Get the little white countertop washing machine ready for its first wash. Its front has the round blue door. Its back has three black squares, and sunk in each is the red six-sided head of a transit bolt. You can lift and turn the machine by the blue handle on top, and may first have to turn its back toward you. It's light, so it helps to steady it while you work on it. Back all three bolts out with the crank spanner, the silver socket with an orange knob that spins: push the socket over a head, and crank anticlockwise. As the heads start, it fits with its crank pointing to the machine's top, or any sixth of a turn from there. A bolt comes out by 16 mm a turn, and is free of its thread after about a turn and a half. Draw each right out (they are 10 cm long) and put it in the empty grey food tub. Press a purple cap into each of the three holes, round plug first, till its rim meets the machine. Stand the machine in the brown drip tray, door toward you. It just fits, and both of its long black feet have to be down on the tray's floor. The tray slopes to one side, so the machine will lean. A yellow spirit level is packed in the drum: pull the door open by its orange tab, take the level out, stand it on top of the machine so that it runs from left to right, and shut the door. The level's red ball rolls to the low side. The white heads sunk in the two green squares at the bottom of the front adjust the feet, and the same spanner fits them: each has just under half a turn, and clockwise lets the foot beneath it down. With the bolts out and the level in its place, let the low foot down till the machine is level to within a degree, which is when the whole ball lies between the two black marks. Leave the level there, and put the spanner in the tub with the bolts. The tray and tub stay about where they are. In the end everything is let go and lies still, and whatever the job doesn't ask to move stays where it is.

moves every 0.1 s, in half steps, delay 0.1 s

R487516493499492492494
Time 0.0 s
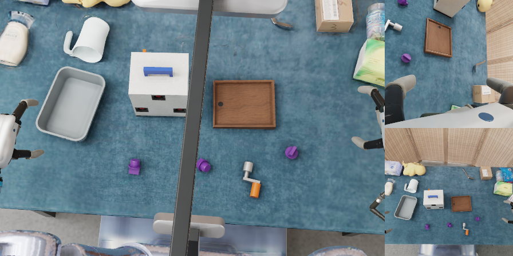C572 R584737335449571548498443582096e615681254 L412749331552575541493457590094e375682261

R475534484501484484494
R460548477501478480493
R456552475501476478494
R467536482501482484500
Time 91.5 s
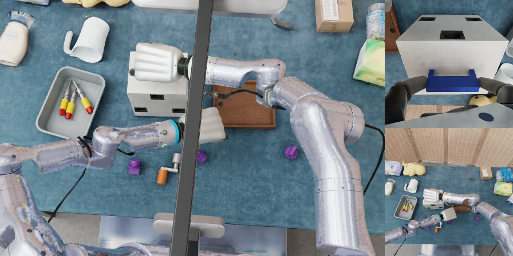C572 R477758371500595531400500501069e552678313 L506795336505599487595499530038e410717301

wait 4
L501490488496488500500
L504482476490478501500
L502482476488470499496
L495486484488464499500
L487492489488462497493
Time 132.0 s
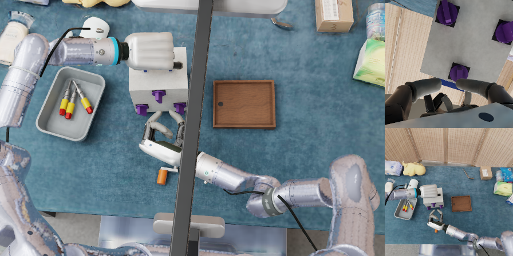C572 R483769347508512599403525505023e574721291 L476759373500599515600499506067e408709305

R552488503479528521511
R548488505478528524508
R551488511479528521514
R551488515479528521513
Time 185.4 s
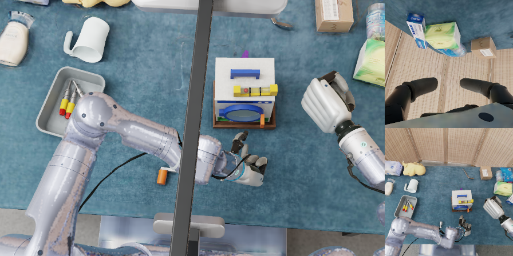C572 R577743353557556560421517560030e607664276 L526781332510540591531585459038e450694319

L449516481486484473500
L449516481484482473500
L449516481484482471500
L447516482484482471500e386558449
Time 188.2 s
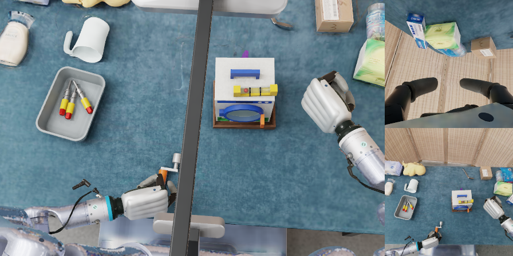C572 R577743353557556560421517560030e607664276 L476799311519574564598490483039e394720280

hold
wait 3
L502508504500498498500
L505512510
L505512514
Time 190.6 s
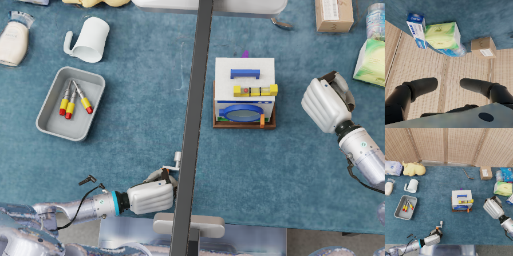C572 R577743353557556560421517560030e607664276 L481799316516574565599492485019e397722280

L556490524502492524490
L564496524498490524490
L541496511497494514490
L541496511497494514490
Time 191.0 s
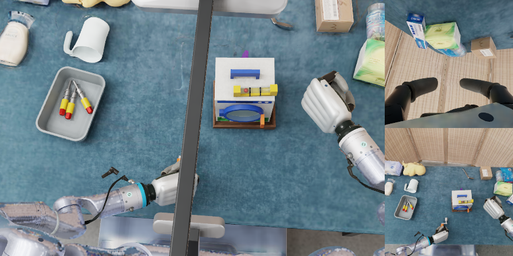C572 R577743353557556560421517560030e607664276 L492797320502575566599506490019e398724276

L553500520500492524490
L571492519497492522490
L563496518497492520490
L553496518501492520490
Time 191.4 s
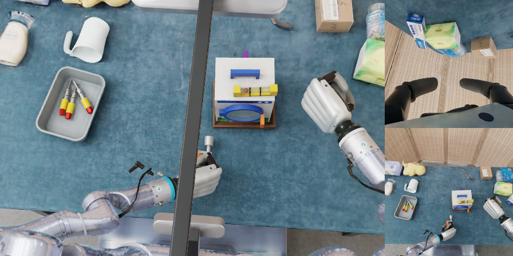C572 R577743353557556560421517560030e607664276 L503797325486573567597523495019e408735266

L545494517503494516490
L538490522511502517490
L527492516511504513490
L511492517507506510490
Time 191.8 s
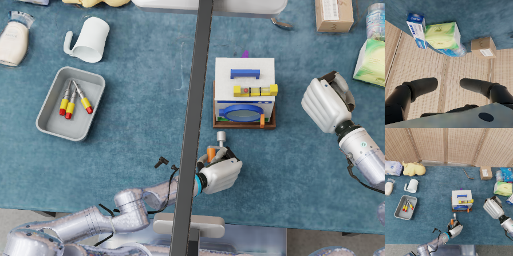C572 R577743353557556560421517560030e607664276 L510796328476571566595532499019e418739271

L501492518502504504490
L497494520500502502490
L497496514e495484542
L497496514498502502490e495482544
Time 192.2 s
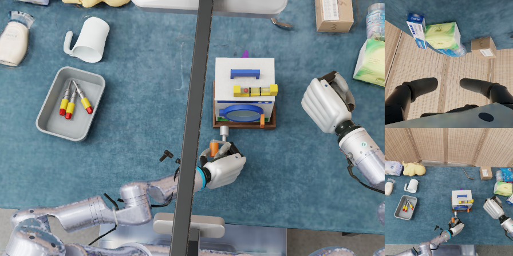C572 R577743353557556560421517560030e607664276 L511795331476572566594533498019e419737278

L497494516502504506490
L499496514
L499498510
L496498506e496486524
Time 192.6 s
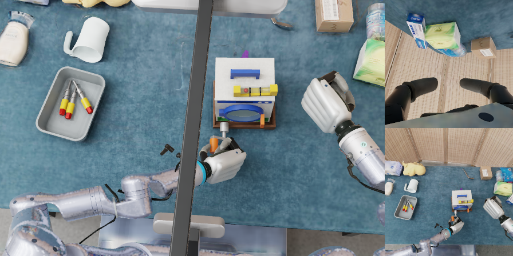C572 R577743353557556560421517560030e607664276 L511794333476571567594535497019e419735284

L496500502e495488522
L500498504
hold
hold
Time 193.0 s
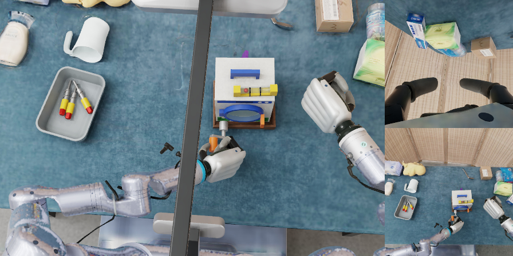C572 R577743353557556560421517560030e607664276 L510794334476570567593536497019e418733286

hold
hold
L498498506498500496490
L499498510495500492490
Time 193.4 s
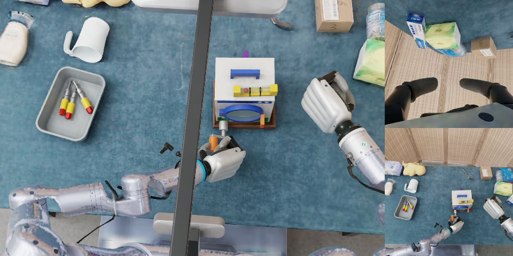C572 R577743353557556560421517560030e607664276 L511794334477571566594534496019e418733287

L497498516
L499500516e498484526
L499500514e500484526
L499498516
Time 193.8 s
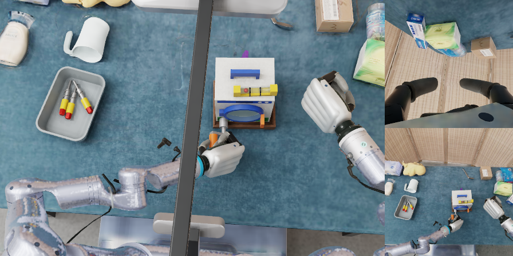C572 R577743353557556560421517560030e607664276 L510794337478573565595532496019e417731290

L499500514
L499500516
L499500510
L500500504
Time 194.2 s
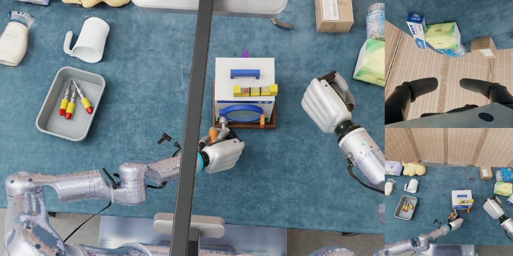C572 R577743353557556560421517560030e607664276 L510794339478573565595532496019e417729292

hold
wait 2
L504492502500500494490
L508486501499500488490
L512484501499500486490
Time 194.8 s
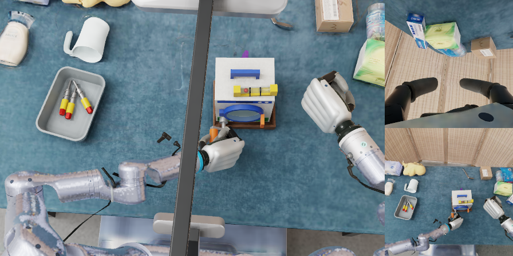C572 R577743353557556560421517560030e607664276 L511793339481574565596529496019e417729292

L516484499499500486490
L518484499501502484490
L522486499501502484490
L522488499499500484490
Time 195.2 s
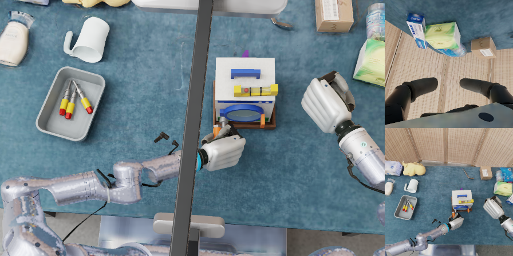C572 R577743353557556560421517560030e607664276 L514791339488575565598519496019e416731289

L524490498499500484490
L524496498499500484490
L522498499499500484490
L520502499499500486490
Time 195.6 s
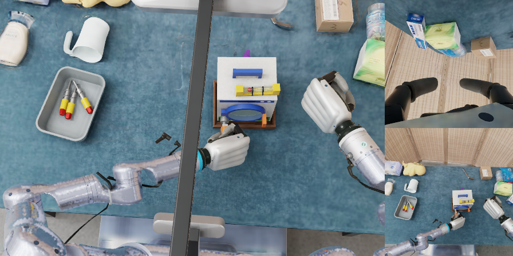C572 R577743353557556560421517560030e607664276 L519789339497577564600507496019e417733286

L518506497499500486490
L510506497499500492490
L508506499500500494490
L510508499499500492490
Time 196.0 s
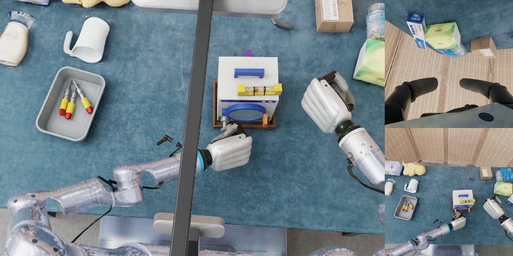C572 R577743353557556560421517560030e607664276 L522790339503577564600500495019e419735283

L510508499499500490490
L508510499499498490490
L508512499499498490490
L506512500497500492490
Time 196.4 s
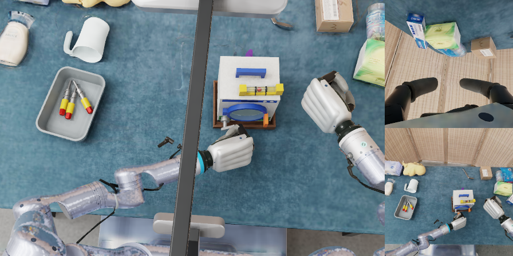C572 R577743353557556560421517560030e607664276 L524791339509576564600493496019e421736281

L502510500
L500506500
L498504500
L498504500
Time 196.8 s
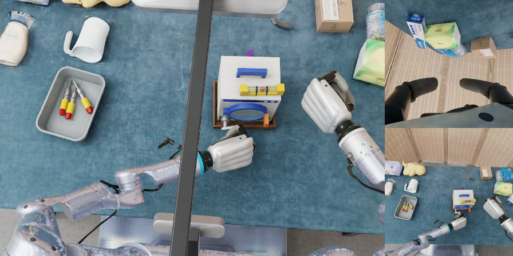C572 R577743353557556560421517560030e607664276 L524792339510576564599491495019e422737281

L498504500
L498504500
L498504500
L498504500
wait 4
L499500492
L503496484
L502496466
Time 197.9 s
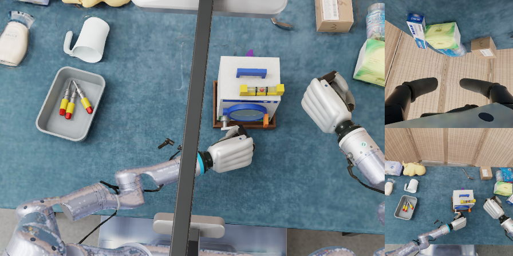C572 R577743353557556560421517560030e607664276 L524792338509577564600492496019e421737278

L503496448
L476490464498490496490
L447480491498480494490
L438480502498478494490
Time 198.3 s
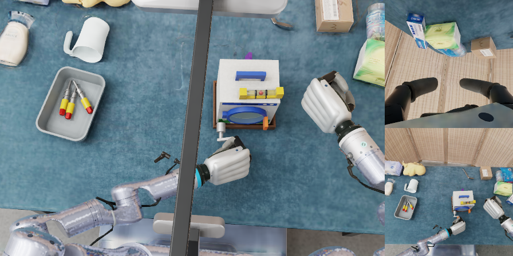C572 R577743353557556560421517560030e607664276 L518792332505578563600491504019e418739269

L434480508498480494490
L435478514498480494490
L433480516498478496490
L455482513500484496490
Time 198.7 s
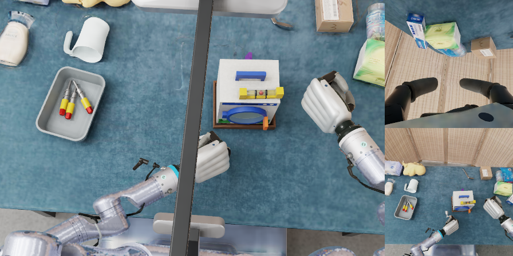C572 R577743353557556560421517560029e607664276 L504790334497580560598489519019e413738258

L455482515500484496490
L443478520500480496490
L431476525500478496490
L453480517500486496490
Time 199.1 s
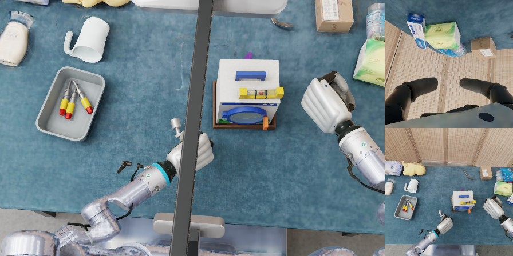C572 R577743353557556560421517560029e607664276 L493788337490581557594488532019e411737251

L455482517500484496490
L443478520500480496490
L433476524500476496490
L455480517500484496490
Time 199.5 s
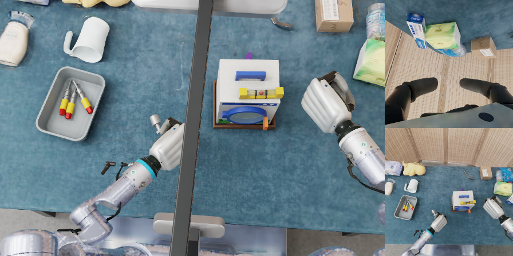C572 R577743353557556560421517560029e607664276 L481785340484583553588488545019e411735245

L455482515500484496490
L441478520500480496490
L431478523500476496490
L453482515502484498490
